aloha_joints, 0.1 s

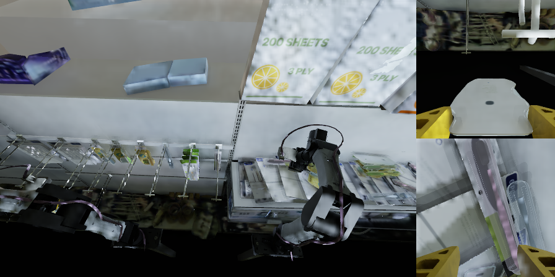R joints -20 90 76 -57 -10 -92, 336 -402 171, 36 5 -93, 90 -29 33, 45. L joints 86 99 95 -81 19 84, 75 633 203, 32 5 -95, 3 -100 -4, 59. Camera -99 -8 882, 62 2 -79, 5 -100 1
[1.502, 1.733, 1.654, -1.422, 0.327, 1.468, 0.62, -0.346, 1.568, 1.327, -1.003, -0.175, -1.609, 0.48]

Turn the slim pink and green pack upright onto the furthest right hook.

[1.502, 1.734, 1.649, -1.476, 0.344, 1.494, 0.48, -0.360, 1.676, 1.443, -1.056, -0.046, -1.791, 0.49]
